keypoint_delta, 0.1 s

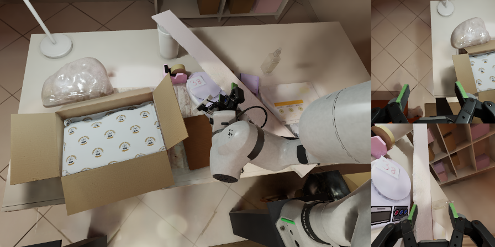R 207 638 403, 17 25 95, 43 -89 16, 67. L -587 397 152, -8 87 48, 99 0 17, 91. Camera 809, 7 92 39, 100 -8 0

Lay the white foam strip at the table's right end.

R514544497503497499499505499
